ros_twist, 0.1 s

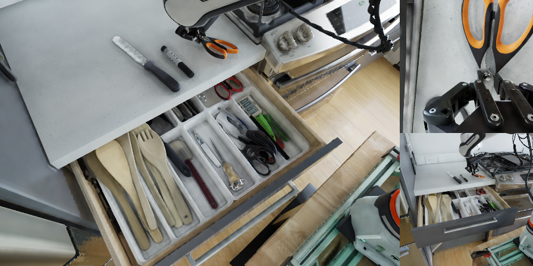R 685 25 24, 3 -25 -97, -14 96 -25, 22. Camera 222 414 574, 35 -29 -89, -64 -77 0

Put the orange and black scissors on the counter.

twist: {linear: {x: 0.000, y: 0.000, z: 0.000}, angular: {x: 0.00, y: 0.00, z: 0.00}}
gripper: {position: 0.000}
